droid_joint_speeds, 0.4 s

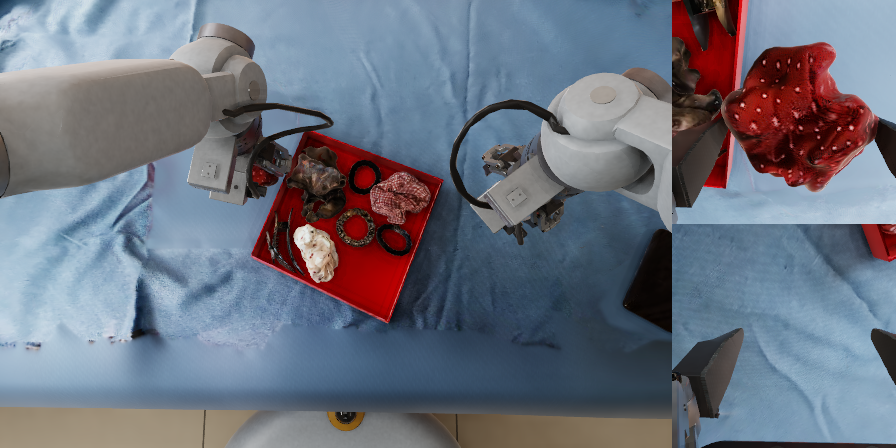R joints 32 46 -92 93 2 -10 -59, 475 -230 123, 6 -3 -100, 79 61 3, 81. L joints -41 -83 124 -74 14 -37 23, 527 147 77, 1 7 -100, 17 98 7, 90. Camera 293 -7 856, 19 2 -98, 1 -100 -2

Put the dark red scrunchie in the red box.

[0.01, -0.28, 0.04, 0.04, -0.12, 0.22, -0.03, 0.17, -0.01, 0.06, -0.30, -0.23, -0.44, 0.30, 0.54, 0.38]
